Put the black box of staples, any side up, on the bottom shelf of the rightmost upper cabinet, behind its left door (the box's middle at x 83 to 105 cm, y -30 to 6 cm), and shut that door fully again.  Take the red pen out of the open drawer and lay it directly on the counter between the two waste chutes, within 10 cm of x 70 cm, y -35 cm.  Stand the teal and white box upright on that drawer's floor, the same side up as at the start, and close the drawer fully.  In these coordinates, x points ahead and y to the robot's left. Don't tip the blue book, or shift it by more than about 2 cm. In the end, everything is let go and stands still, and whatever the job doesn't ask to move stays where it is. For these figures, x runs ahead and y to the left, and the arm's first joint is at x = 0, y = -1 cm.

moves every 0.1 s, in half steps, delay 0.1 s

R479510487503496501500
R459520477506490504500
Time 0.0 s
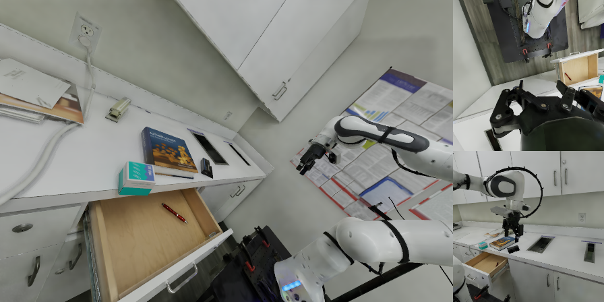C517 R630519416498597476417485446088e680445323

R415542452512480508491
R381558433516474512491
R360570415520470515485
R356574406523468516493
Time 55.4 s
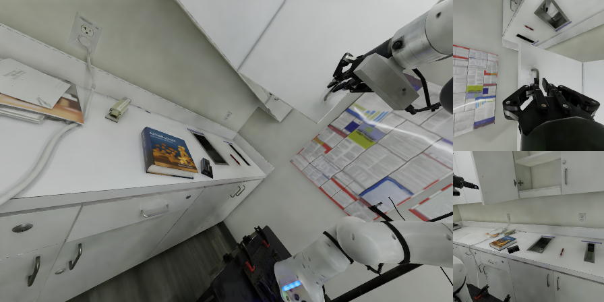C517 R562441383511538592401500512028e669448307

R508494494502500499506
R511490491
R511490491
R509494491
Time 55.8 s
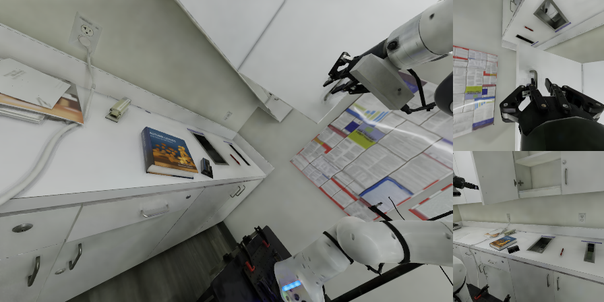C517 R562441383511538592401500512035e669448307

R508498494
R505502498
R504504500
R503504501
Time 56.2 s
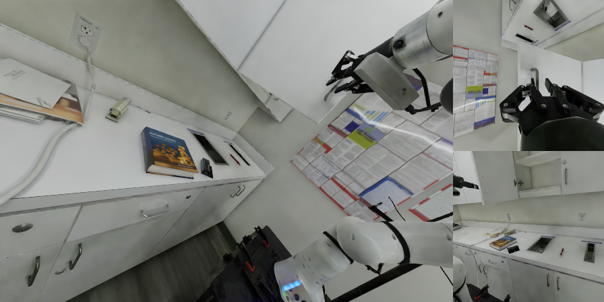C517 R563440382511537592401499512035e670448307

R501510482499500498505
R498512466499500498505
R495520439500500500512
R495526419500502500508
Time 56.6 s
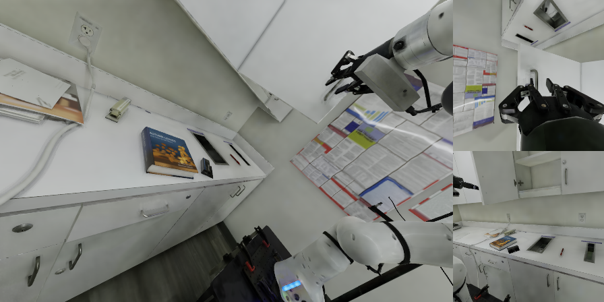C517 R562441380510537592401501511041e670448306

R496526423498504501509
R498524435497504503500
R500516461493506505500
R500510480493506505500
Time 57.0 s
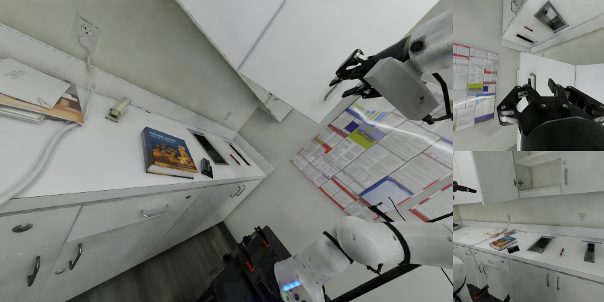C517 R561444370510534593401502510050e670449304

R500506491493506505500
R499504492493506505500
R499504492493506505500
R499504492493506505500
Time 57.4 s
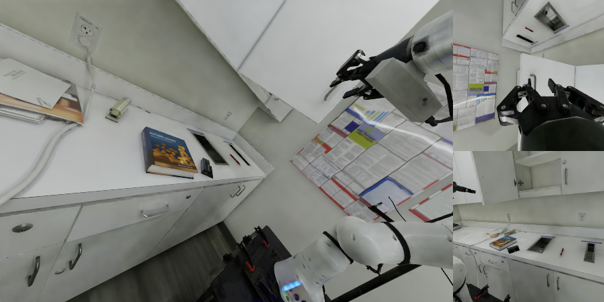C517 R562444370511535593401502511050e670449304

R497502493493504505500
R496502495
R497500497
R497500499
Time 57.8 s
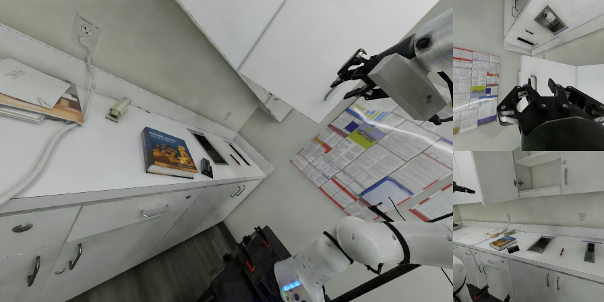C517 R562444369512537592401500512050e669449304

hold
hold
hold
hold
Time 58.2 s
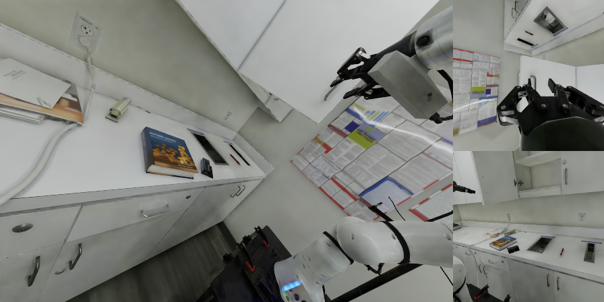C517 R561445369512538592401500513050e668449305

hold
R497510503501500497500e498500501
R485538511501504493500e484494507
R469584525502506486500e462486519
R453636538501510478500e439478536
R446682550502512471500e417470554
R447716554504510465500e401466577
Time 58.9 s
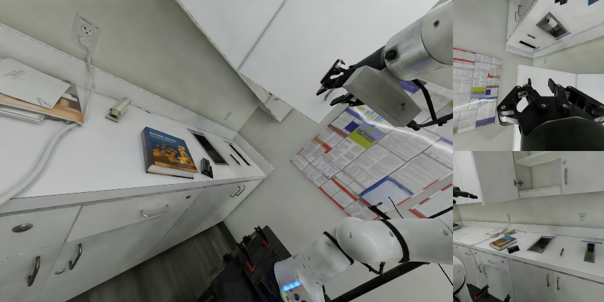C517 R557457371517539591402507516050e663447307

R455738551506506464500e391466601
R468750536502500466500e389470624
R483750516500494471500e393476644
R498738495496486480500e401486662
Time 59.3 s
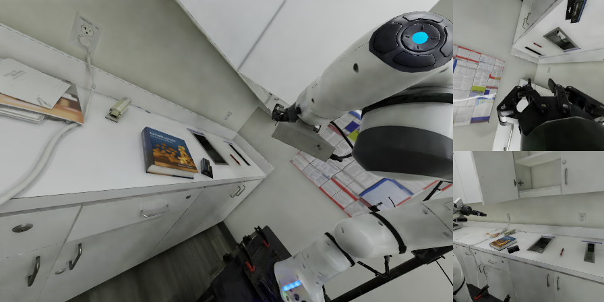C517 R552497377529534589406526521050e647443321

R508714473491480491500e417496679
R514688452487474499500e430508693
R518658433483470512500e444520709
R518620427479468527500e464532726
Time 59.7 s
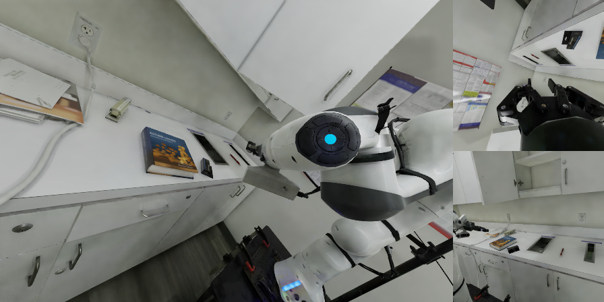C517 R554525372524536590406530513050e638442342

R513582426470470542500e487544727
R508546435467474549500e507554713
R506518445467480554500e521560692
R507500456469484553500e530562666
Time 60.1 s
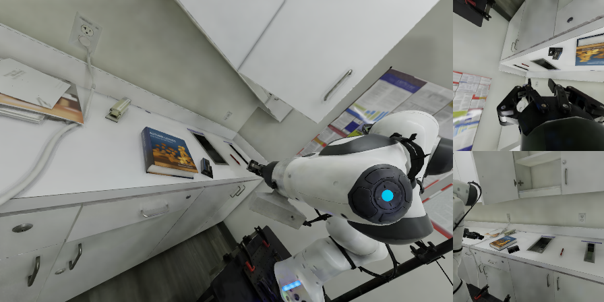C517 R556531362505550586400510500050e637446367

R506492464474486551500e532560637
R506492473481488541500e529552605
R504498481489490529500e521540572
R502508486495490518500e510524542
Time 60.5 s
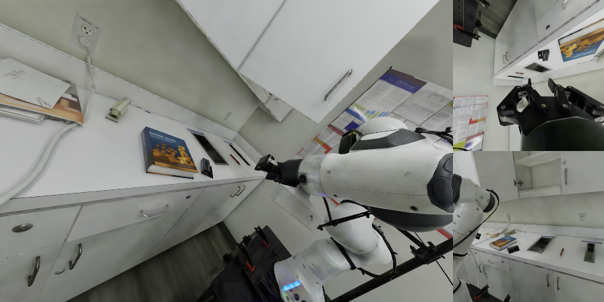C517 R557527359491560580401487499050e641453384

R501514488500490509500
R500516489504490505500
R498514490506492504500
R496514491508492503500
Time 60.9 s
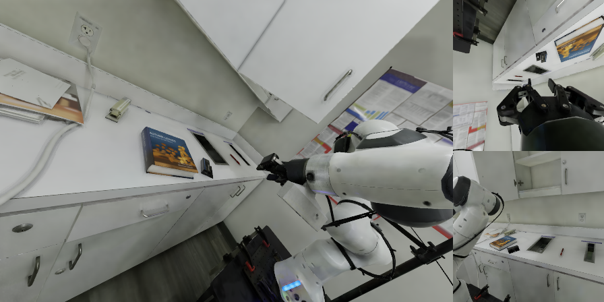C517 R558528358489562578401484499050e642455388

R496512491508492503500
R496512491505492502500
R495508489503494501500
R494506492
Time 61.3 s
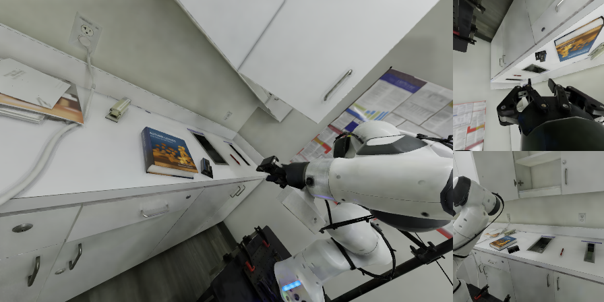C517 R558529358487560579401483496050e642456388

R493502494
R494502496
R495502498
R496502500
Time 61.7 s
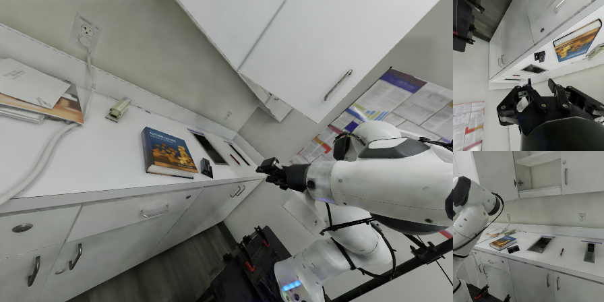C517 R557529357485560579402483494050e642455388

hold
hold
hold
hold
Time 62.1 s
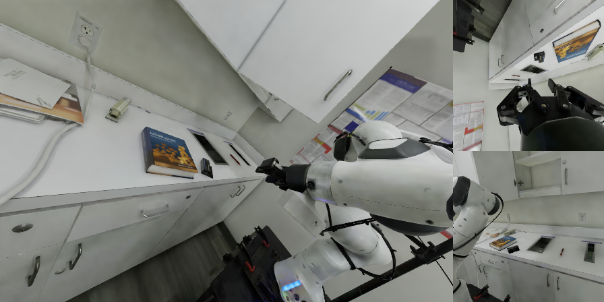C517 R557529357485559579402483494050e642455388

hold
hold
hold
hold
hold
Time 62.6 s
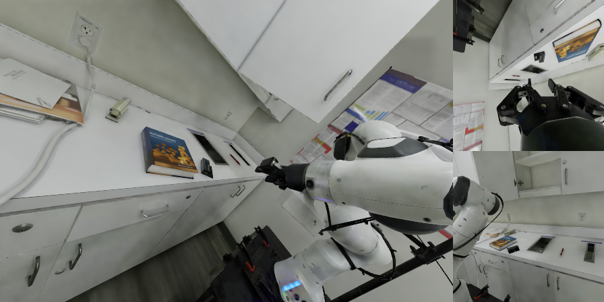C517 R557529357485560579402483495050e642455388

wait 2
R492512517497498497500
R483524536493496494500
R461546574484492489510
R446566605476486486510
R439582625469484483515
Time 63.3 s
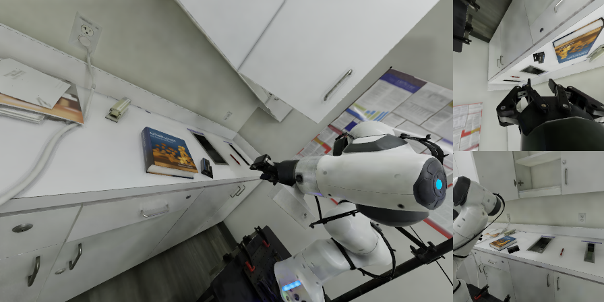C517 R553532364486562578401485494057e644457390

R437592630461482482507
R437596624459480481514
R434596617459478481508
R430596610461478482506
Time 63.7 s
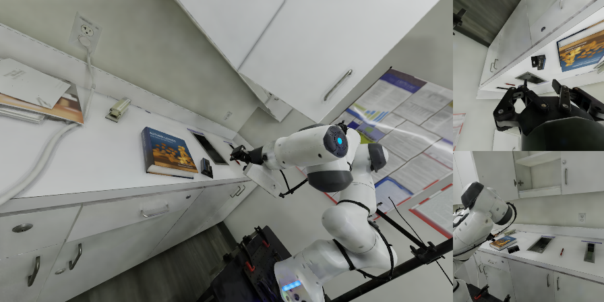C517 R543545387487573567401492490073e650466401

R428598604462478484500
R433594586465480485500
R438590573470482487500
R449574542475484489500
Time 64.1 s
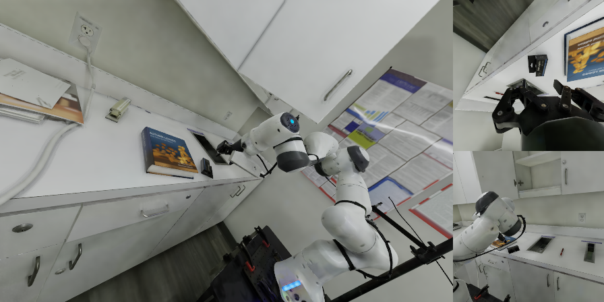C517 R533560409490585552401498484076e652478411

R455560518481486491500
R467540490487488495500
R477526477492490497500
R484520470495490498500
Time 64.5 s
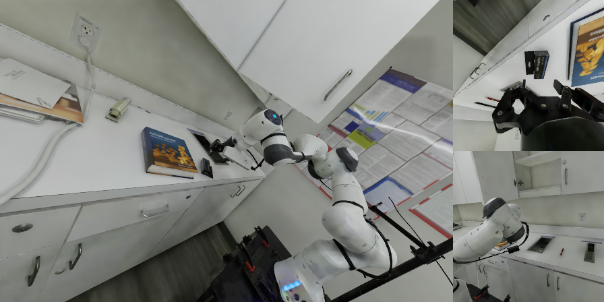C517 R529565416490588546402499481076e650484414

R489518470497492497500
R492518471497492497500
R493518475497494497500
R497514484
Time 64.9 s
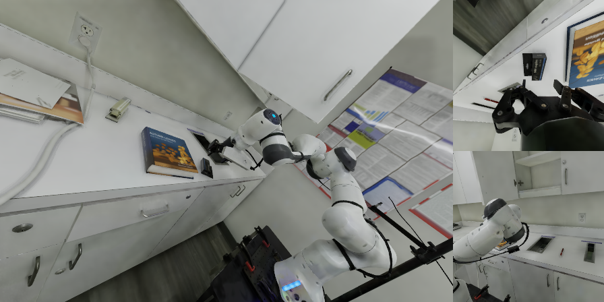C517 R528566413490589545402499479076e649485414

R501508493
R504502498
R505498502
R506498504
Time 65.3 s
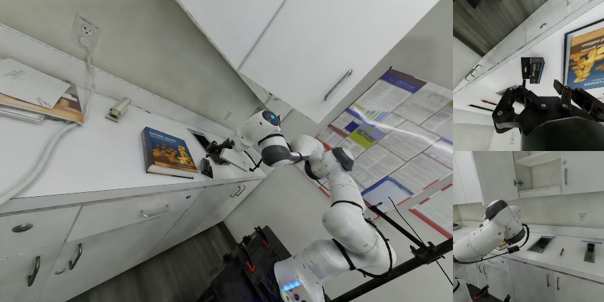C517 R527567411489590543403499477076e648486415

R506496504
R506496504
R506496504
R503496503
R503496501
R503496501
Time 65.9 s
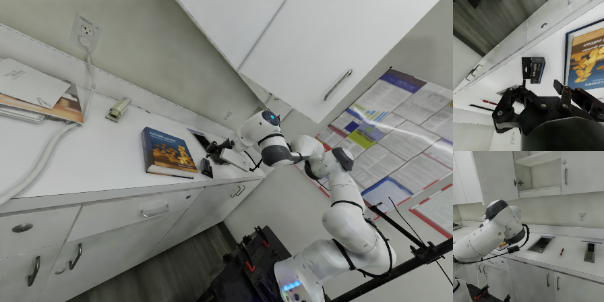C517 R528568412490589544403500478076e648486415

R502496499
hold
hold
hold
hold
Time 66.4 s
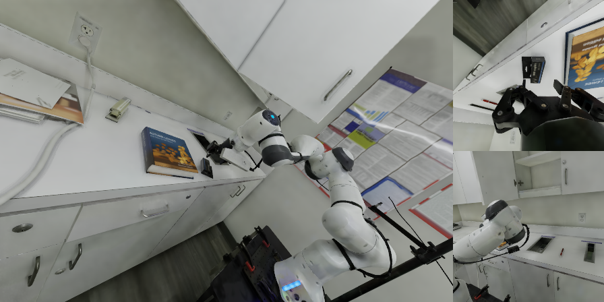C517 R528567412490589544403500478076e648487415

hold
R500522504
R498544510
R497562512
R491572510
R486572502
R481568497496500506500
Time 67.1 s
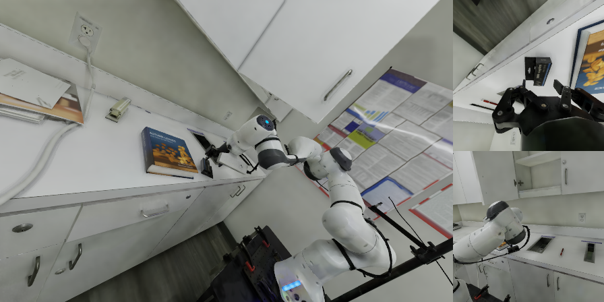C517 R530575415492589546403503478076e647488416

R478560494496500506500
R478554494494500507500
R477538493494502507500
R477526493494502507500
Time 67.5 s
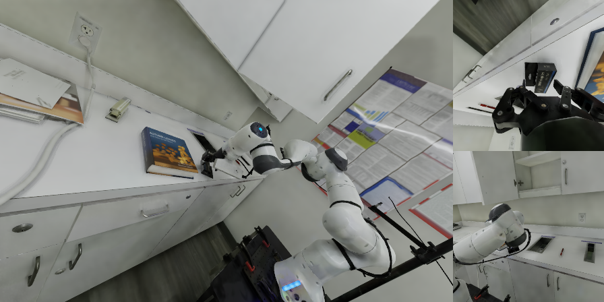C517 R530581416492589546403503477076e647491417

R476516491496502506500
R476514491496502506500
R478514490496502506460
R479514492496502506460
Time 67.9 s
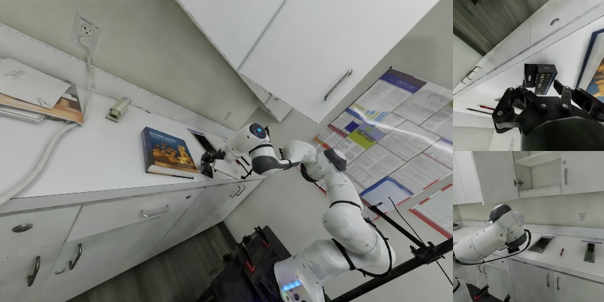C517 R529582416492589545403503477073e646492417

R482512495498500505460
R488508497497500503460
R495504498499500503460
R499502498498500501460
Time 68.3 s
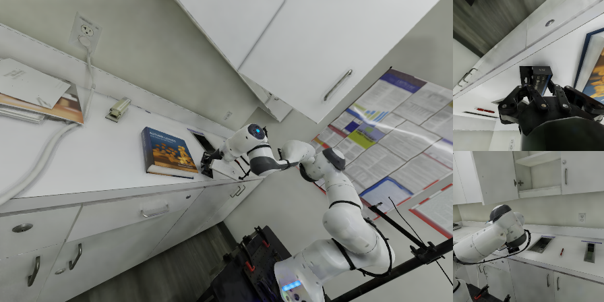C517 R527583415490589544403500478043e645492417

R500502500500500500460
R500502500500500500460
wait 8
R499476498
R499450498
R509414511501498502490
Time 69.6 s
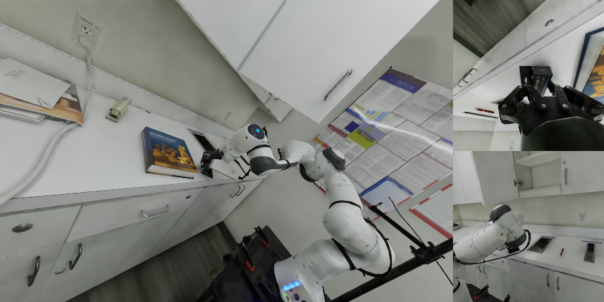C517 R527583415490589544403500478043e645492417

R521382523503498501490
R561372563512494501490
R596378598520490500490
R628392621526486499490
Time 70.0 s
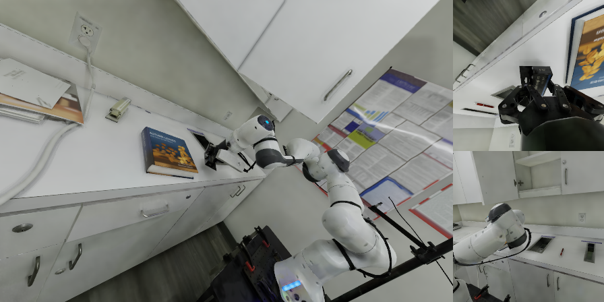C517 R526570420485588545403495477043e652490416

R640404628529484500490
R637408627529482502490
R632410625530482504490
R620398618530480504490
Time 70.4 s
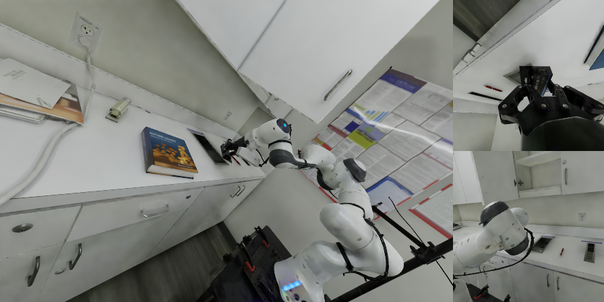C517 R546556444479581554405494471043e678487412

R609386613530480504490
R594368605530480504490
R581352600528482505490
R566336589528482505490
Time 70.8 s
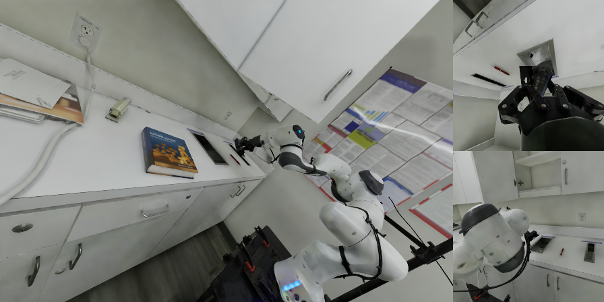C517 R560541462471573562407494463043e696487404

R552324582527482506490
R538312575524484505490
R527306567521486504490
R514302555519486503490
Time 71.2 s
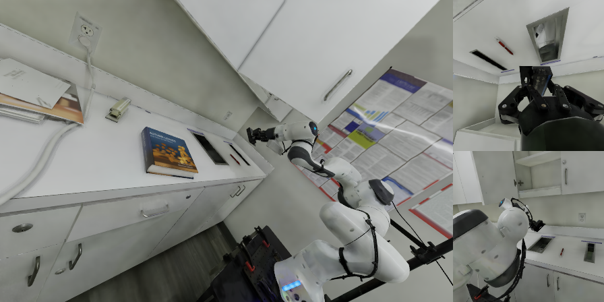C517 R566517474462564567411495455043e704488399

R506298548519488503490
R497296538516488502490
R490294533513488501490
R485294531513490499490
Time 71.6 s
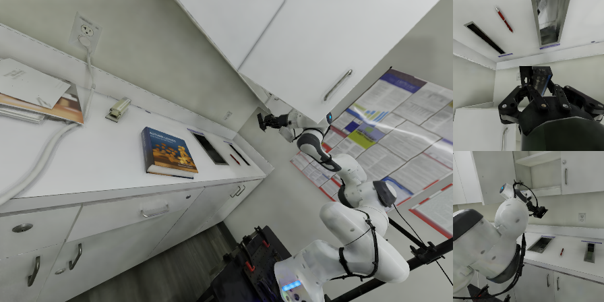C517 R565490481455556570414495449043e703487399

R484294533513492499490
R485294535514494496490
R487294534513494494490
R487302534513496494490
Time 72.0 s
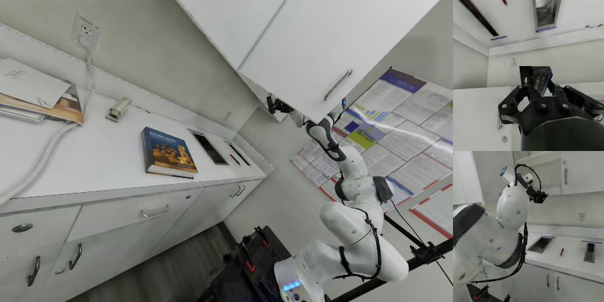C517 R561465485449550570418494443043e696483402

R487310534510496493490
R484344533508498494490
R483374531506498493490
R484408529505498491490
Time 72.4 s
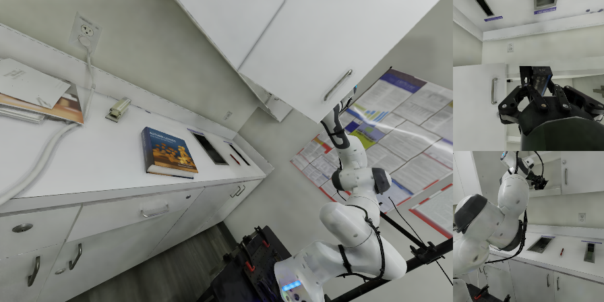C517 R556442489444545570421496439043e685477404

R486432528502498490490
R499456522500502491490
R511468515500504491490
R521476508500504491490
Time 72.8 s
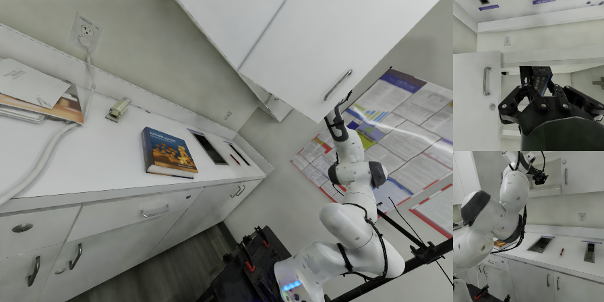C517 R550433493442543569422497437043e677475406

R527480506500504491490
R528482503500504489490
R526484504498504490490
R522486501499504492490
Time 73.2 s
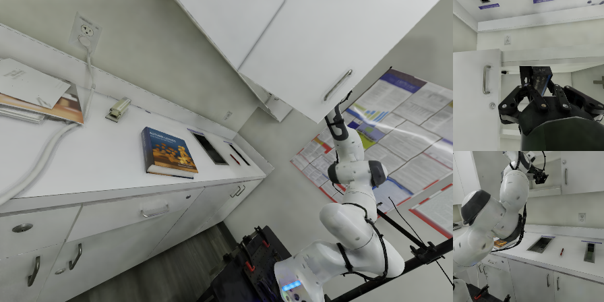C517 R551433493443544569422498437043e676474406

R517490499499504494490
R512496497
R508502499
R504504500
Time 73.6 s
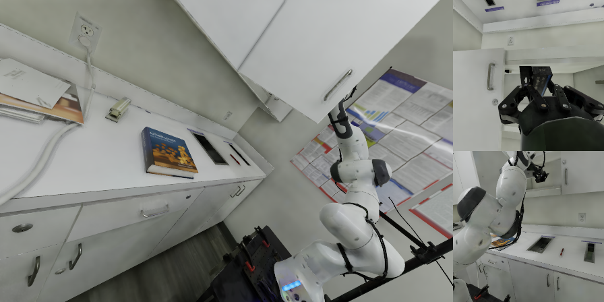C517 R553430493446546571421500439043e675471404

R501506502
R498504501
R497504499
R497504499
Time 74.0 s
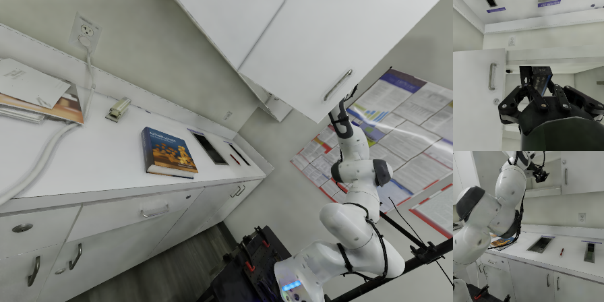C517 R554431494446546571420500439043e675471403

R497504499
R497504499
R497504499
R497504497
R496502495
R496500495
R497498497
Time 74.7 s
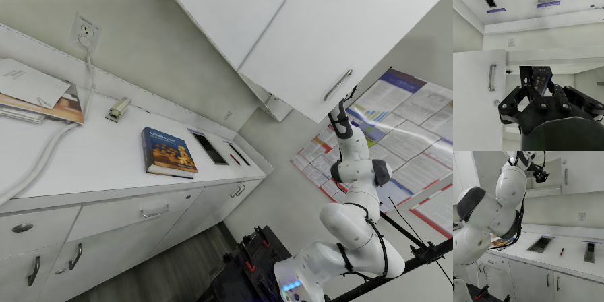C517 R554431494446546570421500439043e676472404

R497496497
R497496499
R497496499
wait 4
R479500518
R461502535
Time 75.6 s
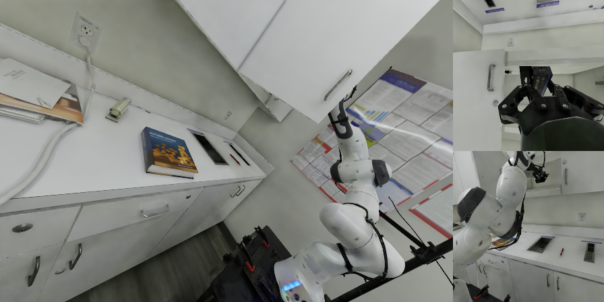C517 R553431493445546570421500439043e674472405

R430502564
R405500588
R392496602
R389490606504504500490
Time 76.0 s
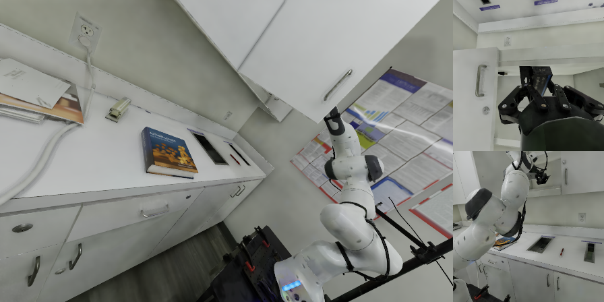C517 R541435501444547568422499437043e662473407

R409484595504506500490
R430478584504506500490
R456484568502506499490
R474494555500506496490
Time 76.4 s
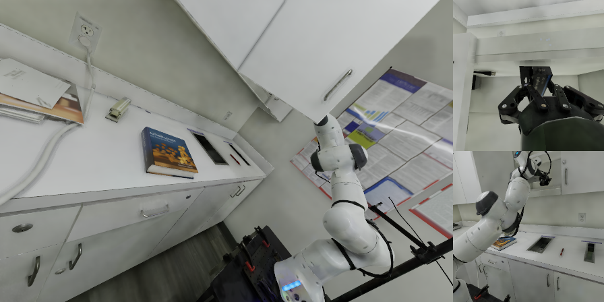C517 R527437511443548567423498436043e642475407

R490508542497508493490
R500522530494508492490
R507528521493508490490
R512528512494506492490
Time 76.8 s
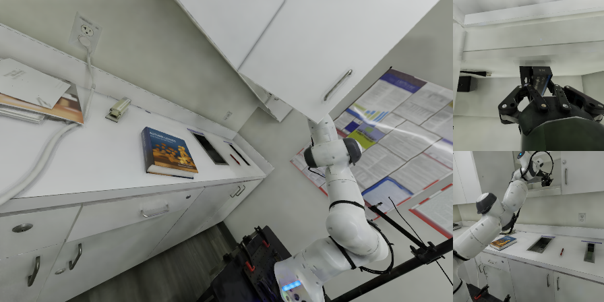C517 R523439516445550567422498437043e629476404

R513528510496506491490
R511532506496504491490
R509536505496504491490
R508538503494504492490
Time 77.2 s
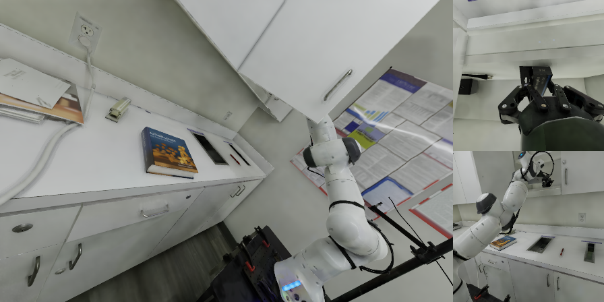C517 R524440517446551566422498438043e628476404

R508538503494504492490
R508538503494504492490
R508538503494504492490
R508538503494504492490
R508538503494504492490
R506538504494504492490
